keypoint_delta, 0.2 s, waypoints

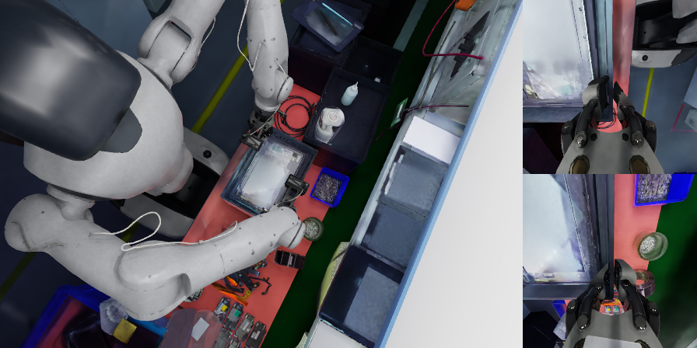R 83 914 94, 13 95 28, 87 2 -49, 6. L -19 908 352, -20 93 -32, -87 -3 49, 7. Camera 1098, 0 97 23, 100 0 0

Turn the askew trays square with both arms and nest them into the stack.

R494500501510501496500500502 L495507504507499494496499501
